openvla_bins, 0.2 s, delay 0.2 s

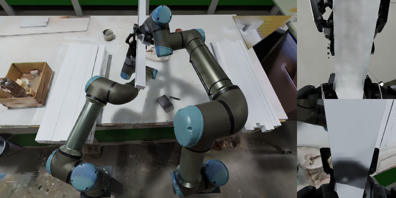R -39 -366 967, -32 -11 94, -92 -22 -34, 46. L -46 -405 1010, 36 -79 -50, 92 21 34, 46. Camera 1059, 2 -52 -86

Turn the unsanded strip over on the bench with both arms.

127 128 128 128 138 125 17 128 128 128 128 136 125 17
